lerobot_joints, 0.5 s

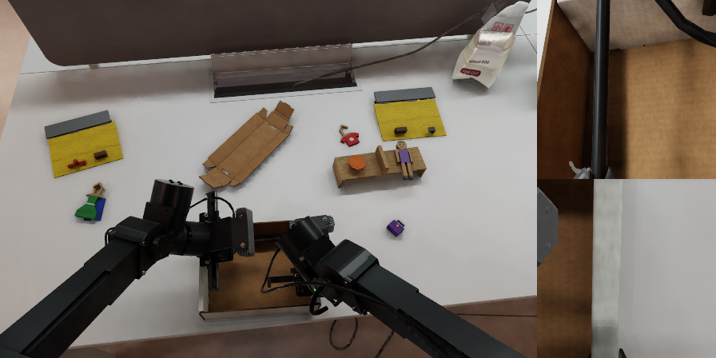R joints 36 110 79 -44 10 35, 349 -88 44, 28 0 -96, -1 -100 0, 8. L joints -19 119 83 -23 39 67, 418 33 66, 15 -74 -65, -97 2 -24, 6. Camera 155 7 756, 50 -3 -87, -8 -100 0
{"right_j1.pos": 35.5, "right_j2.pos": 109.9, "right_j3.pos": 79.0, "right_j4.pos": -44.0, "right_j5.pos": 10.2, "right_j6.pos": 34.5, "right_grip.pos": 10, "left_j1.pos": -18.6, "left_j2.pos": 118.5, "left_j3.pos": 83.1, "left_j4.pos": -22.5, "left_j5.pos": 38.7, "left_j6.pos": 66.7, "left_grip.pos": 7}

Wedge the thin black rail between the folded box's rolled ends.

{"right_j1.pos": 35.3, "right_j2.pos": 110.0, "right_j3.pos": 78.6, "right_j4.pos": -44.8, "right_j5.pos": 11.2, "right_j6.pos": 35.5, "right_grip.pos": 0, "left_j1.pos": -21.0, "left_j2.pos": 120.5, "left_j3.pos": 87.6, "left_j4.pos": -30.0, "left_j5.pos": 26.1, "left_j6.pos": 68.3, "left_grip.pos": 0}
